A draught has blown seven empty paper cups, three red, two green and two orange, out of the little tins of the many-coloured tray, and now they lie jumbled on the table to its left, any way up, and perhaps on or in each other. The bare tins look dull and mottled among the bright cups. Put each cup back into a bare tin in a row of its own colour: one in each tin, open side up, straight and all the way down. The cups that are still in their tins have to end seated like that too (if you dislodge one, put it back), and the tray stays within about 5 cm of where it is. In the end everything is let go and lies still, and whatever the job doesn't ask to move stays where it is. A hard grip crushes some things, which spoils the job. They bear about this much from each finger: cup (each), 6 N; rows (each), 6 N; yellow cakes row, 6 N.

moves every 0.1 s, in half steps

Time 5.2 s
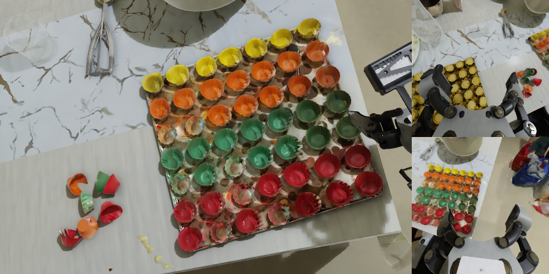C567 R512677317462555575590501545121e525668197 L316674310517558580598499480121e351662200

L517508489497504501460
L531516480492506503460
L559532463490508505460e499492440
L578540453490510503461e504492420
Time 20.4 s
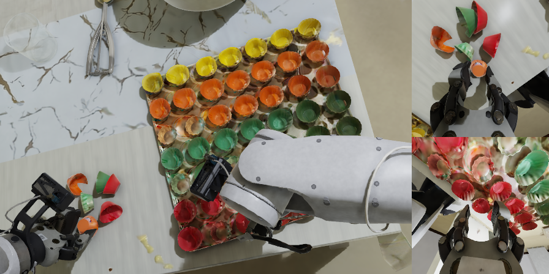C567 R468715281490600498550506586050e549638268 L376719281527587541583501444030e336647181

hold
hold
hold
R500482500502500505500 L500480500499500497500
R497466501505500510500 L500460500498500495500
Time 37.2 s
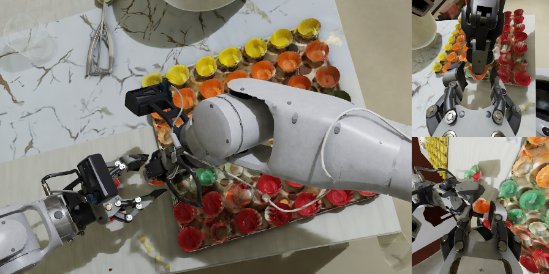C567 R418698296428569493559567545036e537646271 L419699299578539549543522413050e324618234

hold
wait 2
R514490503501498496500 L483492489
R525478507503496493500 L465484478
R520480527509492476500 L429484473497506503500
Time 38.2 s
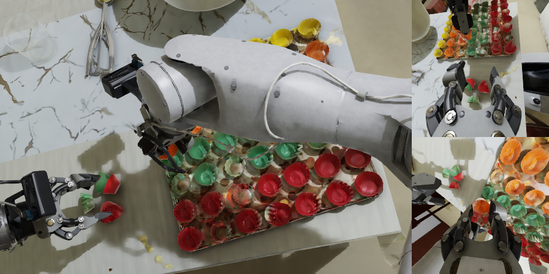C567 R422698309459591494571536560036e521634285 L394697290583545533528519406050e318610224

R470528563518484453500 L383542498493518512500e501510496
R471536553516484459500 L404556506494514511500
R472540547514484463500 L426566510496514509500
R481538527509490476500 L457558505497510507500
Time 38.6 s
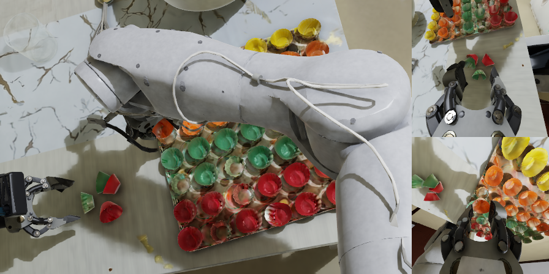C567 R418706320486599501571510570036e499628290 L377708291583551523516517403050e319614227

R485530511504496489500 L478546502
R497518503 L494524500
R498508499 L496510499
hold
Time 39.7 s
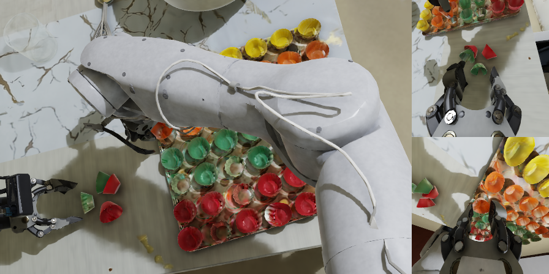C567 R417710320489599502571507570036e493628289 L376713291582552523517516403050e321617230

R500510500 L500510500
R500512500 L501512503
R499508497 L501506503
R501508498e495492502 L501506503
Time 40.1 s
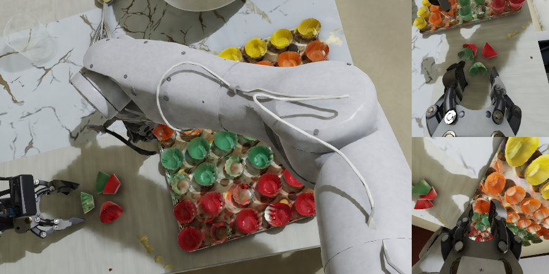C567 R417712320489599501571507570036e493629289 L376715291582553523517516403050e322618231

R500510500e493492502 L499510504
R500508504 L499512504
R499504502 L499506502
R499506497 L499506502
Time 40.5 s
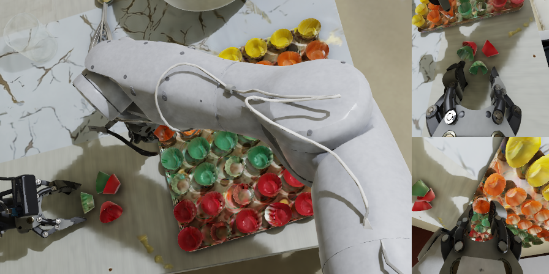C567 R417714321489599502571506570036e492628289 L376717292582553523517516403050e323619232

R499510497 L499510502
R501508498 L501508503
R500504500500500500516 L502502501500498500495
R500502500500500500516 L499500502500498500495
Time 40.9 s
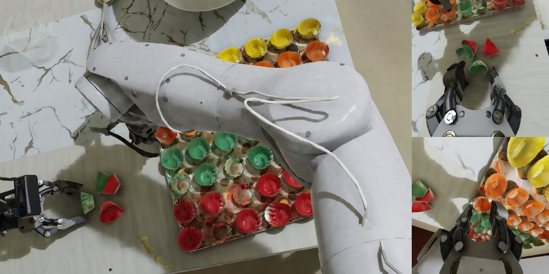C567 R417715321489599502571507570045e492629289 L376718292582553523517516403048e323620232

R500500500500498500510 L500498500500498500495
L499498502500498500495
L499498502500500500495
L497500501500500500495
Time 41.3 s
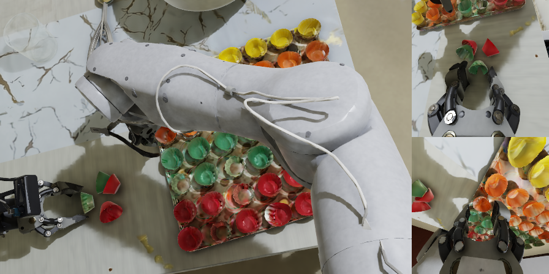C567 R417715320489599502570507571051e492629289 L376718292582553524518516403041e323620232

L499500502502500501495
L502500501500500500495
L501500498500500500495
L500500500500500500495
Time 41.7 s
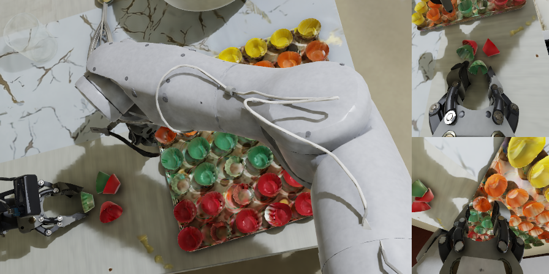C567 R417715321489599502570507571051e492629289 L376718292582553524518516403036e323620232

L500500500500500500495
L500500500500500500495
L500500500500500500495
L500500500500500500509
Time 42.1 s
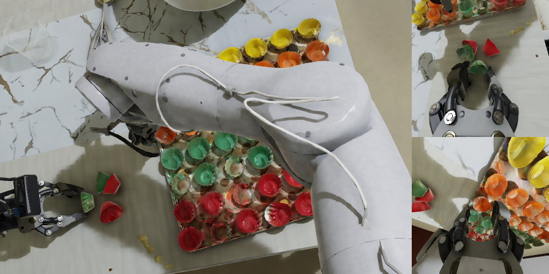C567 R417715321489599502570507571051e492629289 L376718292582553524518516403034e323620232

hold
hold
hold
R501480498 L500482500
R503460499 L500466500
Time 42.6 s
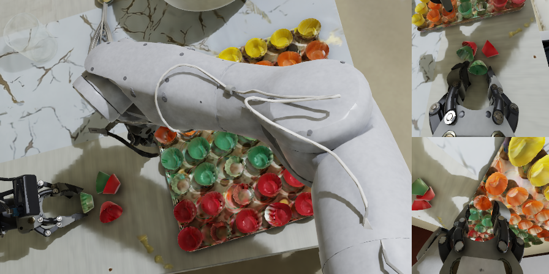C567 R417713320489599502570506571051e494628289 L376716292582553523518516403035e322618231

R533444504504504501500 L511452504498500516500
R564438505506506502500 L524446505494502532500
R594446506505504504500 L549440512495504536500
R607456506505504504500 L559448514494504538500
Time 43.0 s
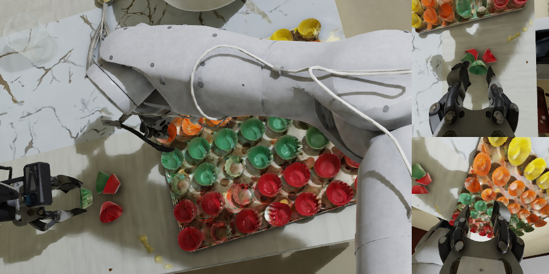C567 R430702320488599505571505570051e509622291 L381708293566573519514514402035e319609228

R614464505506506502500 L569458511492504538500
R614468505507506503500 L570466512492504538500
R614472505507506505500 L577472510492506538500e526498557
R616474505505506504500 L577476510492506538500e539502572
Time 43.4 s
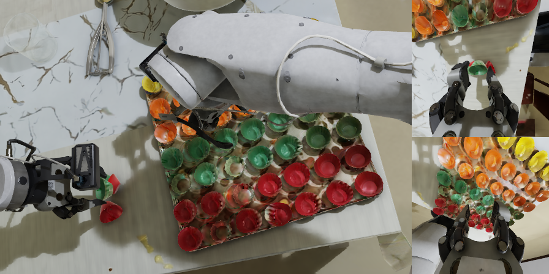C567 R452696320486599509573504569051e532618287 L394703295541590513509510401035e323606237

R616474505506506502500 L580482509492506538500
R616476505506506502500 L578488508492506538500
R616478503505504504500 L577490510492506538500
R616480503506506502500 L573496511491506540500
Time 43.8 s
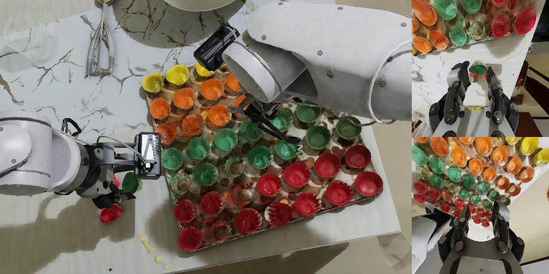C567 R474692320485598512574503568051e552614276 L408702296514599505505505400035e339605256

R618480504507508503500 L572504512491506541500
R616480503507506505500e578494414 L570510512491504541500e636520577
R610484503506506502500e563496417 L562520511492504538500e630522558
R601488500504508501500 L556530504492504531500
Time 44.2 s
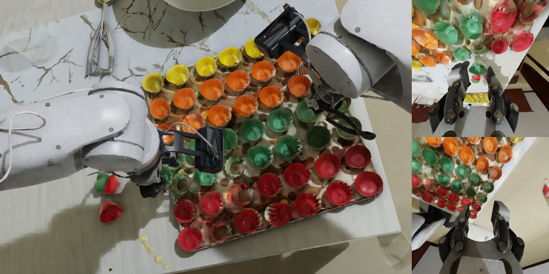C567 R496688320483597517575502566051e565612261 L421704298485599499502499400035e363608271

R571492499504506501500 L531532503497502520500
R549494501 L515530499499500508500
R522496500 L500518500e524490505
R508498501 L501506498e515484506
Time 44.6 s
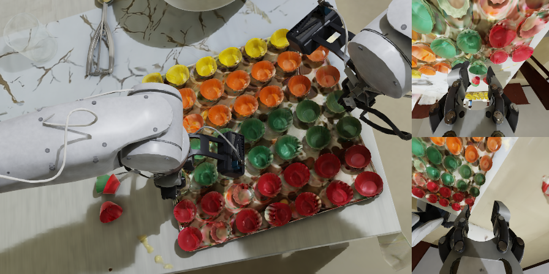C567 R504688320483597518576501565051e569611255 L424709298479598497501498400035e373610273

L496498505
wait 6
L500504500
L500508500
L500514500
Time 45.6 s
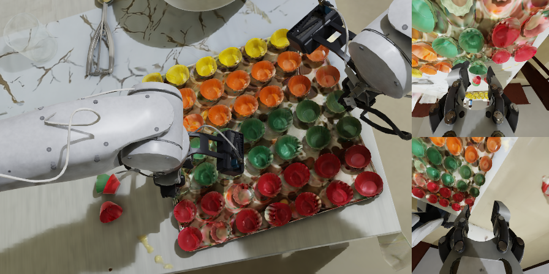C567 R504687320483597519576501564051e569611254 L424710299479598498502498400035e374609273

L501516498e516492504
L501512498e518486505
L497508503
L497512501
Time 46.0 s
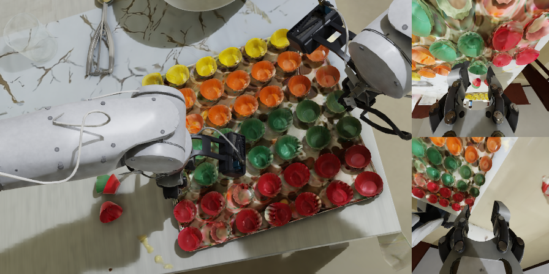C567 R504687320483597519576501564051e569611254 L424712299479598498501498400035e376608274

L499510497
L499512497
L500512500
L501508498497500501518e510496502
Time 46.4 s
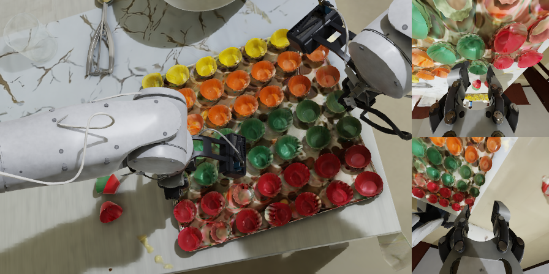C567 R504687320483597519576501564051e569611254 L424714299479598497502498400037e377609274

L501504498498500499518e508494501
L499500502500500500512
hold
hold
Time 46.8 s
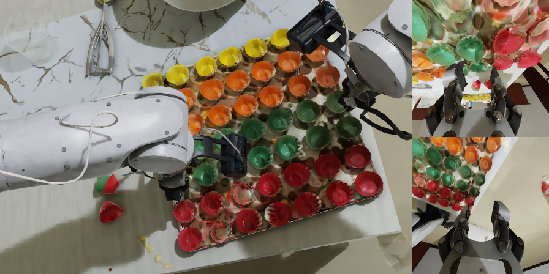C567 R504687320483597519576501564051e569611254 L424714299479598497502497400052e377607274

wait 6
L498478499501502498500
L498458499501504498500
L481444495507520488500
L461442485510536478500
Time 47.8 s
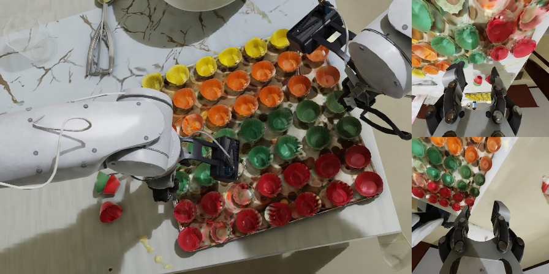C567 R504687320483597519576501564051e569611254 L422706297485599502491500400052e369602272

L434456477510540474500
L423472471511542472500
L415490464510542474500
L415498464510540474500e365504404
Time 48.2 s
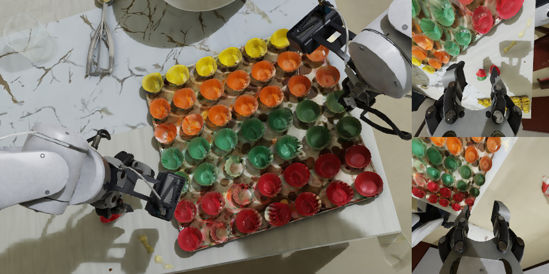C567 R504687320483597519576501564051e569611254 L407702292507599512460513409052e343594260

L415510464508540473500e375520390
L418522462509538471500
L428536469507534475500
L439546475506532479500
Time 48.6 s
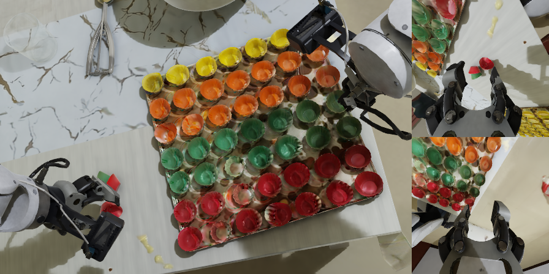C567 R504687320483597519576501564051e569611254 L393706286530594513440530426052e325598242

L466544489504520489500
L482538497501506496500
L500520500
L499508497
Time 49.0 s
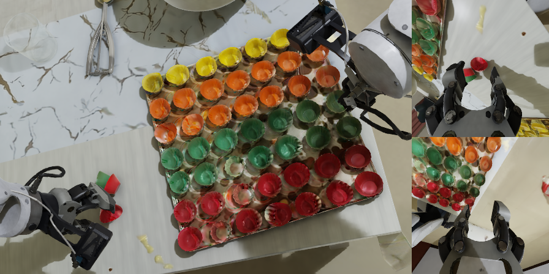C567 R504687320483597519576501564051e569611254 L389712285534593513437533430052e324600240

hold
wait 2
L502504501500504500500
L503510503
L503514503500504500500
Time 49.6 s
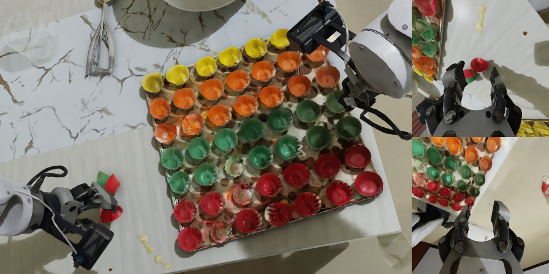C567 R504687320483597519576501564051e569611254 L390713286535593512435533431052e324600241

L504514501
L502512501500504500500
L501512503
L501512503
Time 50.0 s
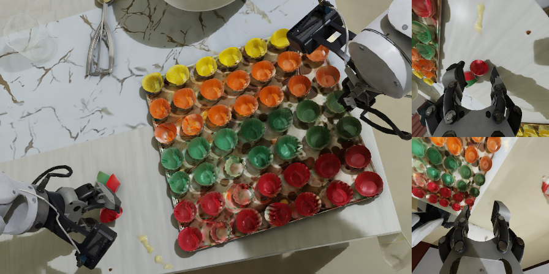C567 R504687320483597519576501564051e569611254 L390716286535593512434533433052e326601243

L502510501
L502510501
L503512503
L501508503500500500495
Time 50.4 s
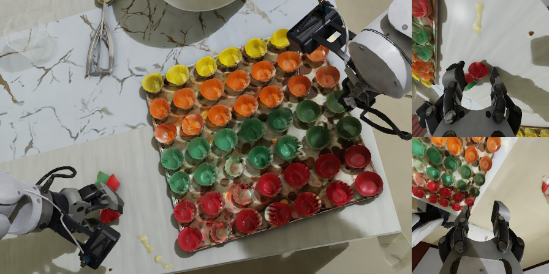C567 R504687320483597519576501564051e569611254 L391718286535593511434533433051e326602244

L501502503500498500495
L501500503500498500495
L501500503500500500495
L502500501500500500495
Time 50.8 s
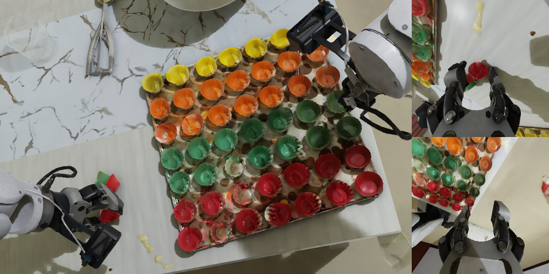C567 R504687320483597519576501564051e569611254 L391718287535593511434533432044e327603244

L500498500500500500495
L500498500500500500495
L500498500500500500495
L499498502500500500495
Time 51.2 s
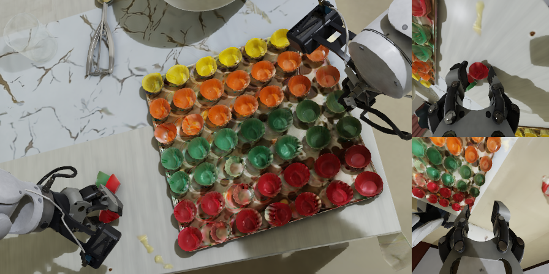C567 R504687320483597519576501564051e569611254 L391718287535593511434533432040e327603244

L499500502500500500495
L499500502500500500495
L499500502500500500509
hold
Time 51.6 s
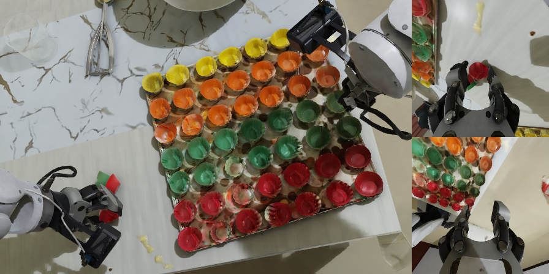C567 R504687320483597519576501564051e569611254 L391718287535593511434533432039e326602244

hold
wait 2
R483500494499500508500 L502482501
R467500490497500518500 L500466500
R438500478496500522500 L509454505502484490500
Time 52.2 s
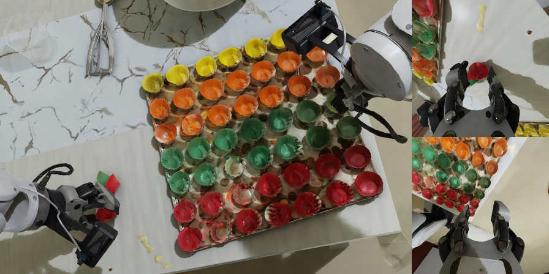C567 R499687319475595518577508564051e569611254 L391714287536593512436533431039e325601242

R417500471495502524500 L518450509503470482500
R396502463495500526500 L525460512501464479500
R393504461495498526500 L533468515501462479500
R389506460495498524500 L538480512500460478500
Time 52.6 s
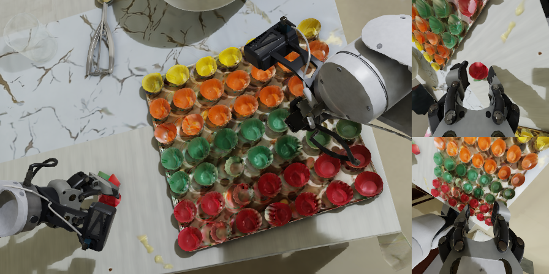C567 R479687312458589516575524562051e567614258 L396705291544586524462542418039e322602236

R390506463495498524500 L541486511500460477500e491530479
R387506459495498524500e472544528 L541490511500462477500e494534483
R389508460496498522500e468552528 L543492510500462478500
R386512457495498524500 L544494513500462478500
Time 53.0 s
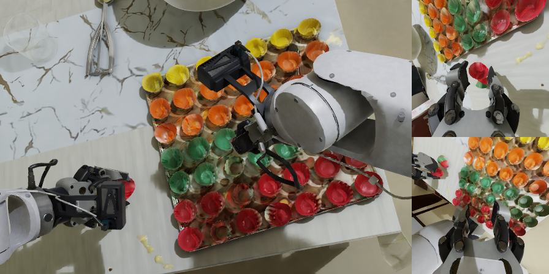C567 R457688306444581514570538561051e562622263 L404702295548578540495548412039e321607234

R385512459495498524500 L550494510500462477500
R386514461494498521500 L550496508500462478500
R388518464494498521500 L551496506498464478500
R397524467494498521500e445566515 L549494506500468478500
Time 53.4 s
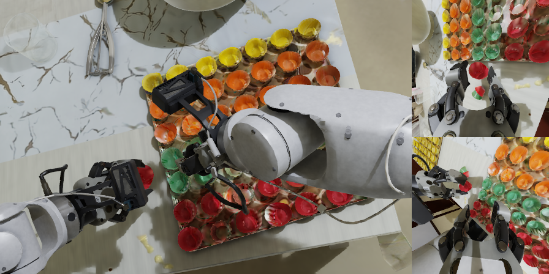C567 R435691300431572512563550560051e553631269 L413701299547570554528547416039e323614236

R406530471495498519500e446568507 L544494504500470483500
R434526482496500511500 L536494496498482489500
R457522488 L528494494498492493500e506524500
R479512499 L511496498e502516494
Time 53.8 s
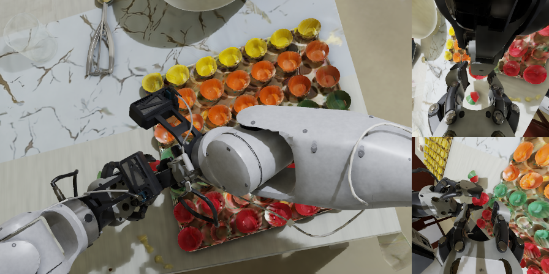C567 R423695297427567511559555559051e545639271 L419699300545566560541545421039e326619238

R493506497 L506500496
R498502499 L501500496
L501502496
L501502496
hold
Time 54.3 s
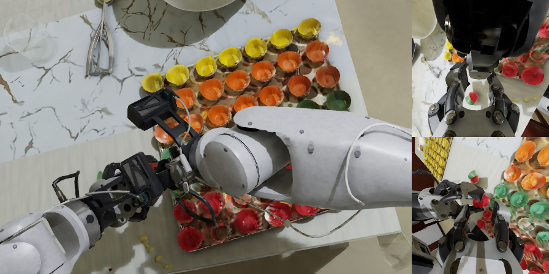C567 R422695297427567510559555559051e544640271 L419699299545566560542544421039e326619237

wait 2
R496504500
R492508503
R489512502
R485514501
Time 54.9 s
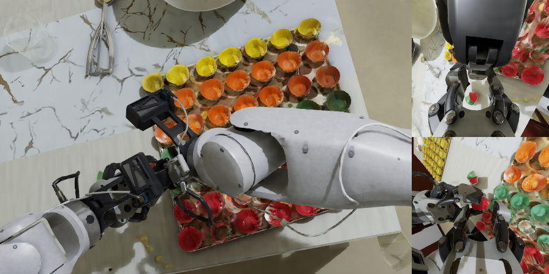C567 R421697297427568511559555559051e543641271 L419699299545566560542544420039e326619237

R485514499
R487512499
R492506499499500502495
R496502499501500503495
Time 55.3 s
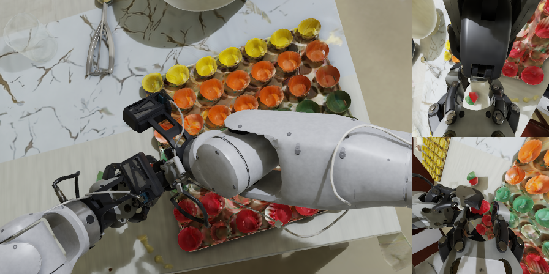C567 R419699297427567511559555559048e541642272 L419699299545566560542544420039e326619237

R498500499500500500495
R500500500500498500495
R500498500500498500495
R501500498500500500495
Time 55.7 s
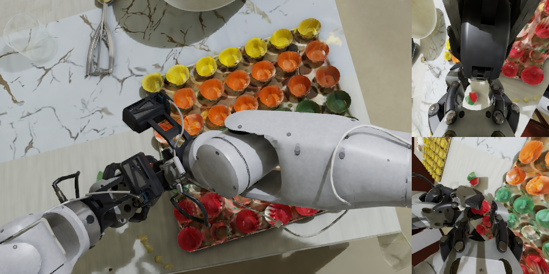C567 R419699297426567511559555559042e541642272 L419699299545566560542544420039e326619237

R501500498500500500495
R501500498500500500495
R500500500500500500495
R500500500500500500495
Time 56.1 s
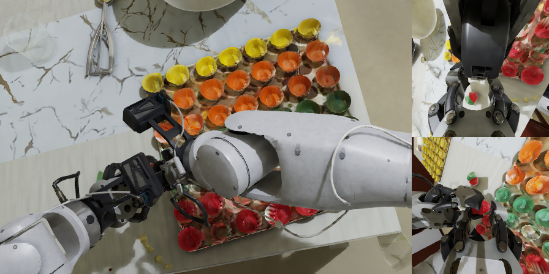C567 R419699297427567511559555559039e541642272 L419699299545566560541544420039e326619237

R500500500500500500495
R500500500500500500509
hold
hold
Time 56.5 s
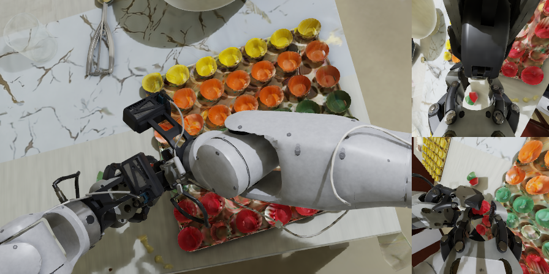C567 R419699297427567511559555559039e541642272 L419699299545566560541544420039e326619237

hold
L500500500500500500514
L500500500500500500511
L500500500500500500507
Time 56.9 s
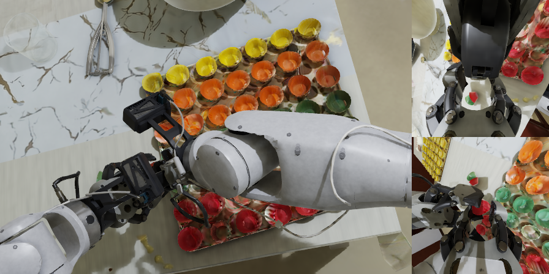C567 R419699297427567511559555559039e541642272 L419699299545566560541544420050e325619237

hold
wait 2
R514488497499500497500 L490486488
R526478495500498494500 L481474478498502499500
R546474496501496481500 L459470474494516493500
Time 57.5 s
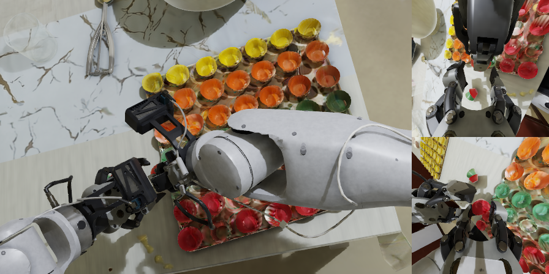C567 R423697296430571509561553559039e543640272 L417696296548567557539542418050e323616233

R560474495501494468500 L440470477490530486500
R564484494502492460500 L413486497489532485500
R563494492503490458500 L406502511487534484500
R560504493503490458500 L406518522487534484500
